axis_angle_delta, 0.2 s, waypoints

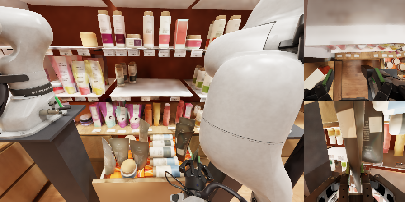R -105 -226 371, 92 -38 -8, 38 92 2, 23. L 137 683 956, 49 -1 -87, 1 -100 2, 91. Camera -427 -3 851, 89 -3 -46, -2 -100 1

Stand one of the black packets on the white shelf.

right position: 0.0 0.0 1.8; rotation: 0.30 -0.05 0.95 0.6; gripper: 0.0
